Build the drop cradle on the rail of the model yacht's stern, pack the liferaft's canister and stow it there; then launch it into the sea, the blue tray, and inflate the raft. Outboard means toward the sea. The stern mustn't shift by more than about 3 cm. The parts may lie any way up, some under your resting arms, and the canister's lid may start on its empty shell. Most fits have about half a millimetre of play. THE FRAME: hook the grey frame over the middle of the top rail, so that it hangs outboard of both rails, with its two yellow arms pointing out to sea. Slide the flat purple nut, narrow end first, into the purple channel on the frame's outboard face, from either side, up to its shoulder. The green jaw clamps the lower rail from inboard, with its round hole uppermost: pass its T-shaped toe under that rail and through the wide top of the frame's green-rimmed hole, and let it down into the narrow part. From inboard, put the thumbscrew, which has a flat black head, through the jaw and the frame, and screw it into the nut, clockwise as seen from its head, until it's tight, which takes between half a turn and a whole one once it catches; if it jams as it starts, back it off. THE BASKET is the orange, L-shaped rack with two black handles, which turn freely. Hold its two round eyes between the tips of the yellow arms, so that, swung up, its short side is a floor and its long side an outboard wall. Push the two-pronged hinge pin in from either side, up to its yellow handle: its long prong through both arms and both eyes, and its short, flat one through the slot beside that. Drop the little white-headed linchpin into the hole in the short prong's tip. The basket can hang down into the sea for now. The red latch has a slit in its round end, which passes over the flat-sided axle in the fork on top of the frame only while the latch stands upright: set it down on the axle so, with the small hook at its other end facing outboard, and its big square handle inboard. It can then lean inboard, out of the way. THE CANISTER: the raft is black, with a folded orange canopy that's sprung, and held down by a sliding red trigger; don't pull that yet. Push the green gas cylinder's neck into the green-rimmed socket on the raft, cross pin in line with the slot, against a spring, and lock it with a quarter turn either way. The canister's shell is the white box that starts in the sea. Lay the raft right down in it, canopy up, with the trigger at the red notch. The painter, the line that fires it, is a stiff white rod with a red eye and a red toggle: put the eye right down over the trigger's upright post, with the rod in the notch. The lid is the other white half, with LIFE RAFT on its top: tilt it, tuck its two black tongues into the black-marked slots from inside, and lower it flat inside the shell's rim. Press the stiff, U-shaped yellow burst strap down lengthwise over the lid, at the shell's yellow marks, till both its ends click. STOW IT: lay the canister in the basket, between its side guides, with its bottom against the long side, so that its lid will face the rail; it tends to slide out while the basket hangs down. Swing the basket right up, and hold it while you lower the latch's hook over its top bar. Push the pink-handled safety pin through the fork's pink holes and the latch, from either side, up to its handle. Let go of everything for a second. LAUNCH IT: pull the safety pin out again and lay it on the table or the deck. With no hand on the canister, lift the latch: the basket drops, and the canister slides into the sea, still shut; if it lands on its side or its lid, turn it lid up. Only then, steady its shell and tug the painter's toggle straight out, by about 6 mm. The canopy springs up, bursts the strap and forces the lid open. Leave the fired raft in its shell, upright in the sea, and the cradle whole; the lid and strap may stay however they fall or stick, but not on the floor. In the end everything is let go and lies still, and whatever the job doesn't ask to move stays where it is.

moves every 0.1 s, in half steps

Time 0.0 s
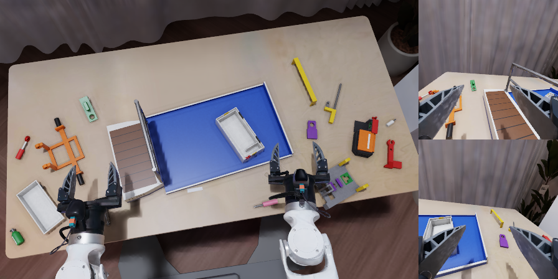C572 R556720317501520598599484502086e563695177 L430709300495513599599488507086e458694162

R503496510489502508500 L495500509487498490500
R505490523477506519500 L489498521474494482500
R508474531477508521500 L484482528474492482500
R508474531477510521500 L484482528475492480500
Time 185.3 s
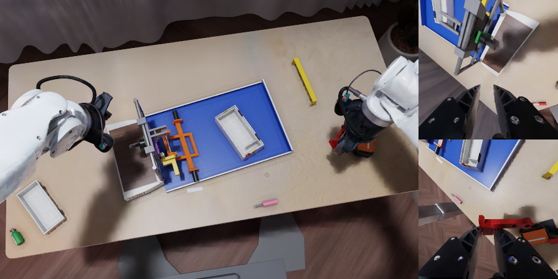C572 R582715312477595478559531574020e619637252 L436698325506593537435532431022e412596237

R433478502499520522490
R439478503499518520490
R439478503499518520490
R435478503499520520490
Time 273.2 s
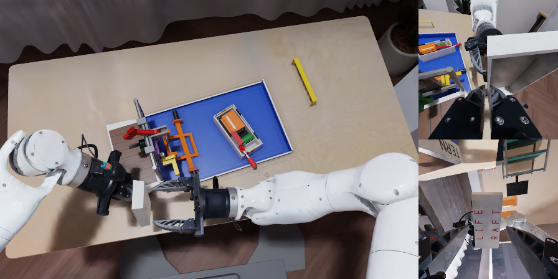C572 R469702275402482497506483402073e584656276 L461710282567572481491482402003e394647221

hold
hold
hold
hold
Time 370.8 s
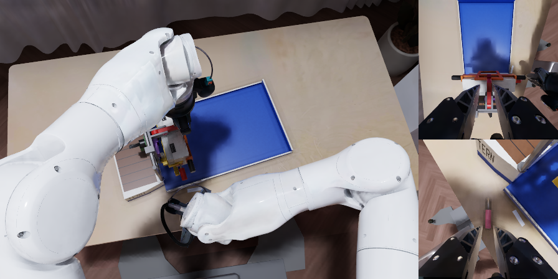C572 R487742273476597510538500593021e573650281 L482696325500600501531501405024e453596260

L501520496
L501520496
L501518496
L501518496
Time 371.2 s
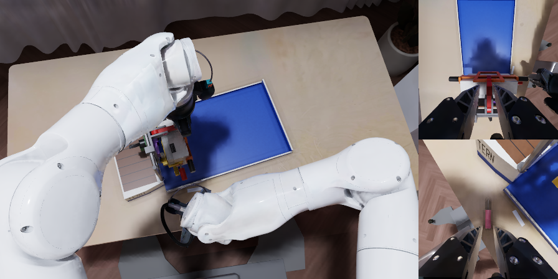C572 R487742273476597510538500593021e573650281 L482699325500600501531501405024e453598261

L501514496
L501512496
L501508496500500500476
L501506496500500500476
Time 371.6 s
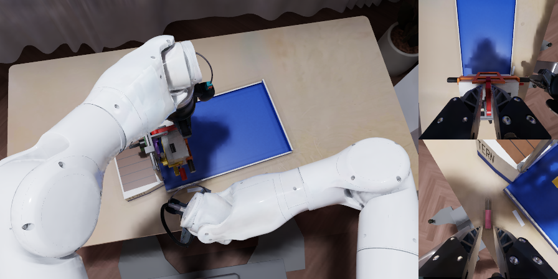C572 R487742273476597510538500593021e573650281 L482700324500600501531501405011e453598261

L499504496498500500489
L498502498500500500491
L498502498500500500491
L498502498500500500491
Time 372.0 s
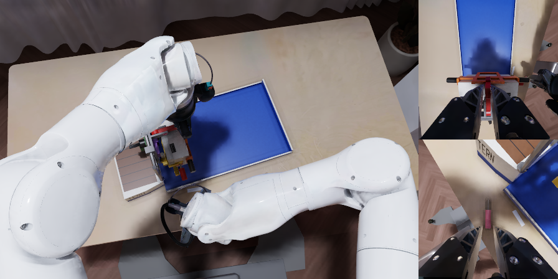C572 R487742273476597510538500593021e573650281 L482700324500600501531501405010e452598261

hold
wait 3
L496494497501500492491
L494486497505500482491
L492480497507500477491
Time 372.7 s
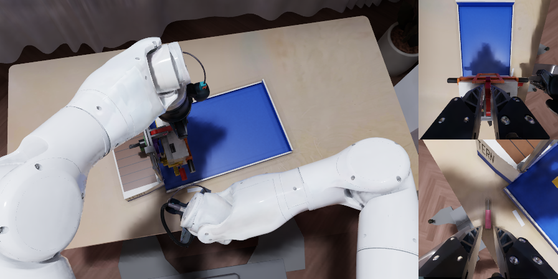C572 R487742273476597510538500593021e573650281 L482699324506600502531500405010e449597260

L492478497507500477491
L490478497507498479491
L488478496507498479491
L490486497504500486491
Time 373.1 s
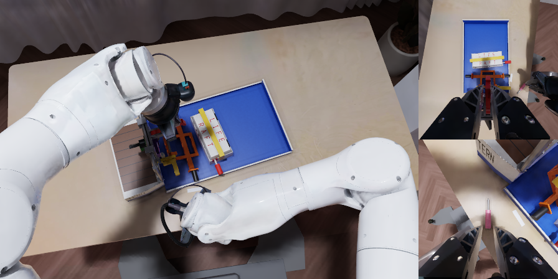C572 R487742273476597510538500593021e573650281 L480695323524597508531500405010e437595255

L494492499
hold
hold
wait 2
L502504502497500510491
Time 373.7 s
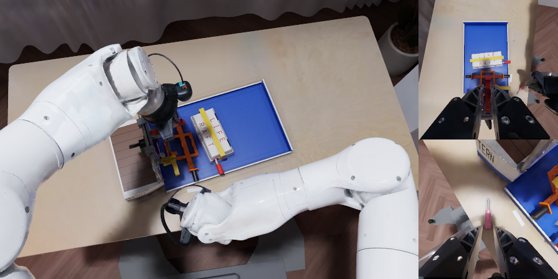C572 R487742273476597510538500593021e573650281 L480695323523597508531500405010e436595255

L508512503495500520491
L508512503496500514491
L508512503497500510491
L506514503496500514491
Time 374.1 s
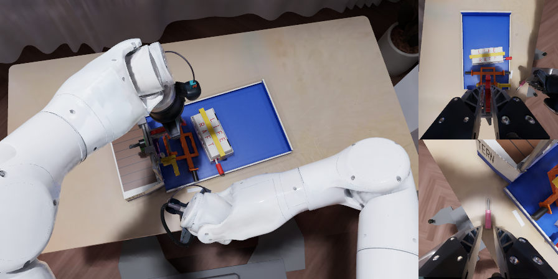C572 R487742273476597510538500593021e573650281 L481697324513599505531500405010e443596258

L508516501496500514491
L508516503496500514491
L508518501494500513491
L508518501496502514491
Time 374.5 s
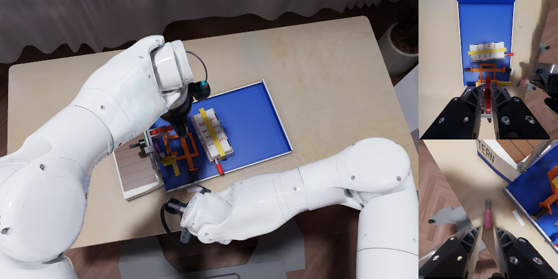C572 R487742273476597510538500593021e573650281 L481699324503600501531500405010e450597260

L504514501497502508491
L504508501
L502506500
L502506500
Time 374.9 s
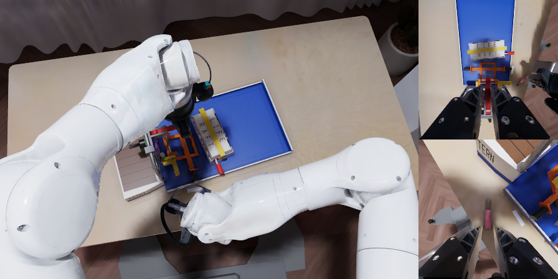C572 R487742273476597510538500593021e573650281 L482699324500600500531500405010e452598261

L502506500
L502506500
L502504500
hold
L500502500500500500514
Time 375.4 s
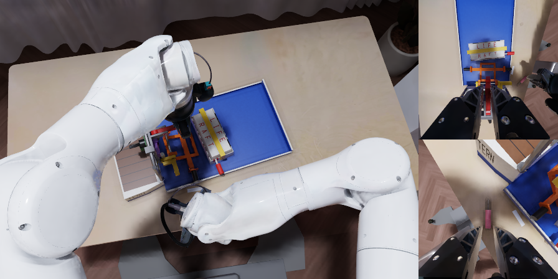C572 R487742273476597510538500593021e573650281 L482700324500600500531500405011e453598261

L500502500500500500509
L500500500500500500506
L502496500
L502496500
L502496500
L502482500
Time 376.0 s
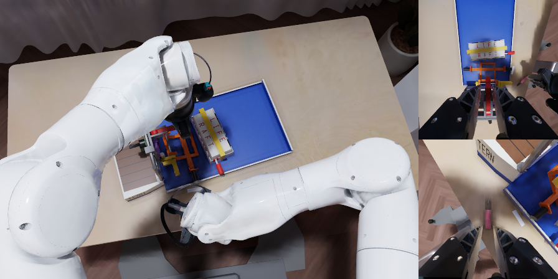C572 R487742273476597510538500593021e573650281 L482700324500600500531500405018e453598261

L502468500
L500462500
L500462500
L500476500
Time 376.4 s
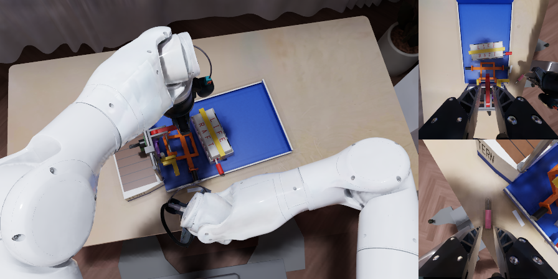C572 R487742273476597510538500593021e573650281 L482693324500600500530500405018e453595259

L500490500
hold
hold
R510500512511508510500 L506514503502514502500
R519500523519518521500 L513528506503530505500
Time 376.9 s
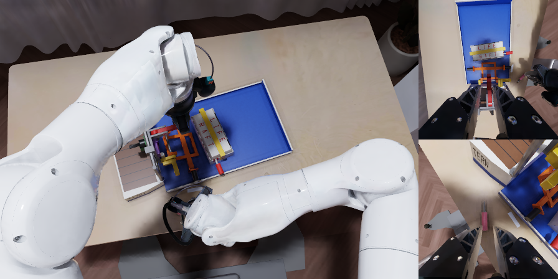C572 R487741276471594517542496591021e576651280 L483694325499600502523502403018e454595259

R532504519519522523500 L518540505501536506500
R532504517519520521500 L515540506501536506500
R532506517519520521500 L515538506501534506500
R532506519521520523500 L515538506503534507500
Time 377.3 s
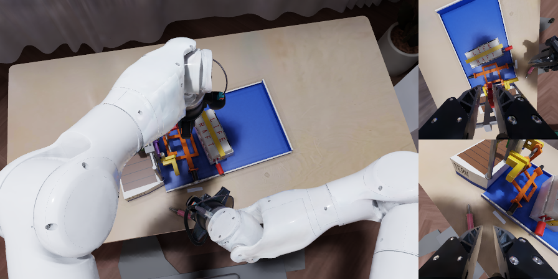C572 R493741282459584537556491582021e587655275 L486702326495600504497504400018e459599262

R532508519519520521504 L515538506503536507500
R532508517519522521500 L515538506501536508500
R532506519521522523500e538534463 L517538509501534508540
R532510515519520521500e534536462 L517538509503534507540e508528513
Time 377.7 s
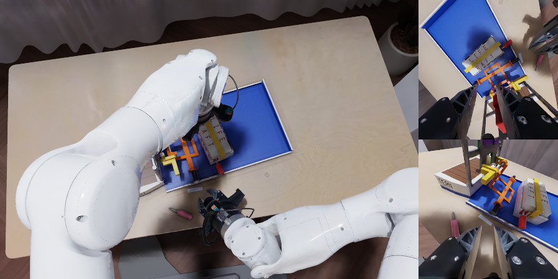C572 R498740287453568557570489571024e594660269 L490709328491599508470505405041e464603264

R534510517517520521500 L515538508503536507540e505528511
R533510521519522521500 L520538505501536504535
R533510521521522521500 L519538507501534506523
R532510519521520521500 L515538506503534507509
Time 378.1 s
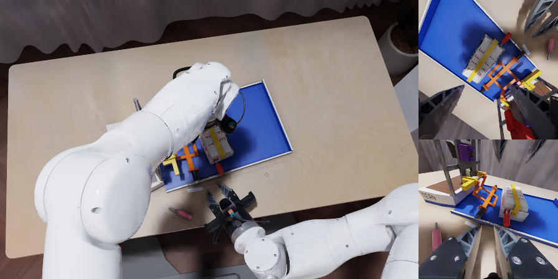C572 R503740292452551571580492559024e597666264 L493715330489599512449505414084e466607266

R532510519519520521500 L517538507503536507500
R531510521519522521500 L516538504501536506500
R527508522521520521500 L515540506501534506500e503534510
R525506522521520521500 L515538508503534507500e499536510
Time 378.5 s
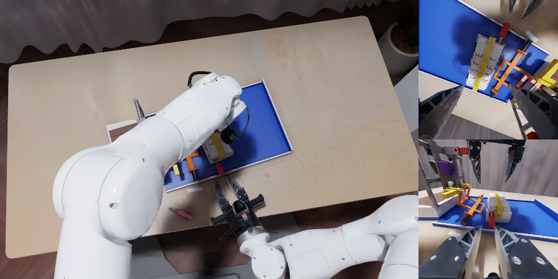C572 R510740298459529586590499543024e597673259 L496723332488598518425503433085e469613267

R517508510512512512500e501534468 L520536503501532504500
R504508501e508520473 L516530504501528504500
R502506498 L509524505501520504500
R500502500 L504514503500510502500
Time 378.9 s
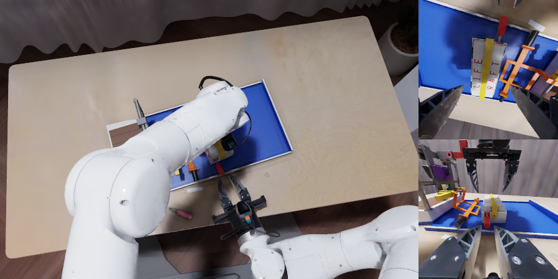C572 R511741299461524589592501540024e597677255 L499729332489597521415502448085e471617268

L504512503500510502500e489518506
L503514505502512502500e487520506
Re508508485 L510518499500512500500
Re510508483 L510516501500512502500
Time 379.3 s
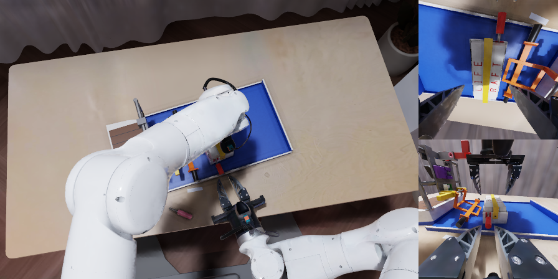C572 R510741299460524589591501541024e597678254 L500731333489597523410500455085e470619269

R504502501 L506514503500512502500
R502500500 L504512503500510502500e492516503
L500506500e490512503
L503504496
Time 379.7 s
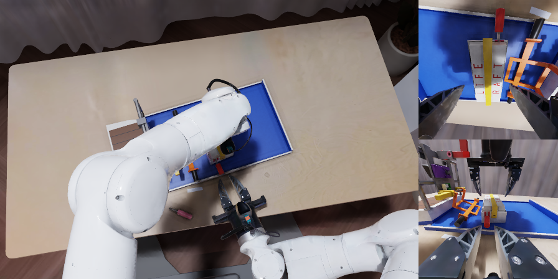C572 R511741299461524589592501540024e598678253 L501732334489597524408499461085e469622269

hold
hold
hold
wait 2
R490504515 L497516504
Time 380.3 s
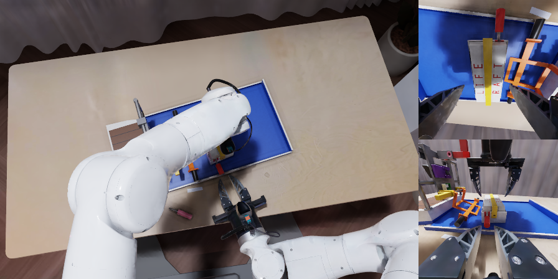C572 R511741299461525589591501540024e598678253 L501733334489597523408499460085e469622269

R484506528498502502500 L497530506
R486502524 L497524506
R489500519 L499520506
R491504517 L499520508
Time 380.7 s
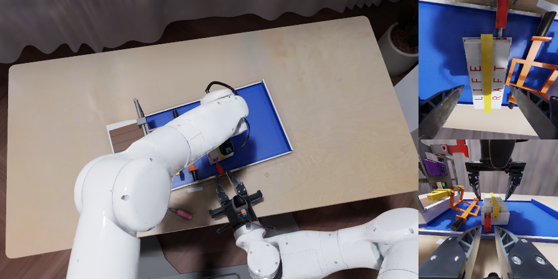C572 R509742303461525589592501540024e596679254 L500738334489597523408499460085e470626269

R491502517 L499522506e492532503
R494500511e499506494 L499512506e488526502
R495500507e501506492 L501512504
R499502504 L501512506
